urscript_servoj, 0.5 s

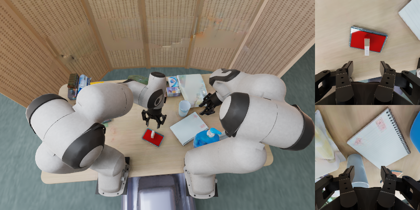R joints 12 -9 -32 -156 30 128 10, 329 -268 138, -11 53 -84, -98 7 16, 51. L joints -21 -12 -19 -153 -16 119 -60, 214 23 159, -39 9 -92, -23 -97 0, 51. Camera -151 -23 1102, 46 2 -89, 2 -100 -1
servoj([0.2091, -0.1516, -0.5531, -2.7273, 0.5200, 2.2269, 0.1753]) # right
rq_move(102) # right
servoj([-0.3667, -0.2163, -0.3390, -2.6781, -0.2811, 2.0820, -1.0451]) # left
rq_move(102) # left

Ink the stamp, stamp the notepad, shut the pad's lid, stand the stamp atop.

servoj([-0.3674, -0.1996, -0.3397, -2.6809, -0.2833, 2.0944, -1.0412]) # left
